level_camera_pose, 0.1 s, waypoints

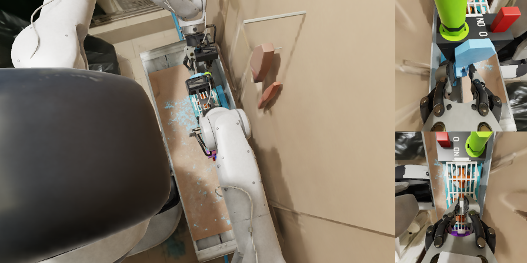R 38 863 220, -10 92 39, 96 -2 29, 9. L 11 937 357, 16 53 -83, -97 -4 -22, 29. Camera 1056, 0 98 19, 100 0 0
R509716305490592539596498529009 L503734339516553417403496478029

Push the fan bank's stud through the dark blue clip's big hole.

R510716305490592539596498529000 L502735339516553417402496478051
